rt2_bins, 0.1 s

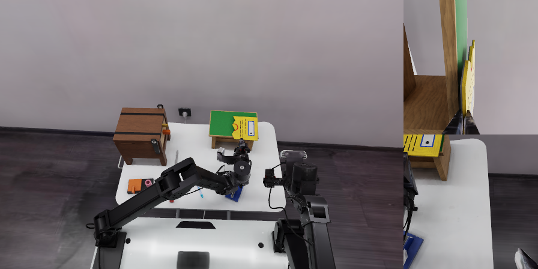R 200 -306 230, 74 -1 -67, 0 -100 1, 88. L 391 -181 130, 100 -5 0, 0 1 100, 4. Camera -185 -49 1007, 57 4 -82, 3 -100 -2

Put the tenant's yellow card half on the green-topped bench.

0 128 128 128 128 128 128 0 128 128 127 128 128 128 255
